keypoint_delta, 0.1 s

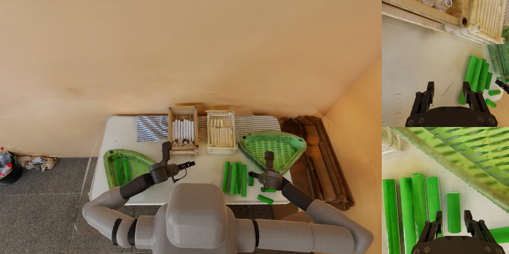R 360 1190 413, -3 91 42, 97 13 -20, 36. L 3 1113 436, 50 75 43, 79 -60 12, 47. Camera 1259, 1 86 52, 100 -1 0

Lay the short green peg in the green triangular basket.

R503501499506502499497500501 L504500499505497500498503500
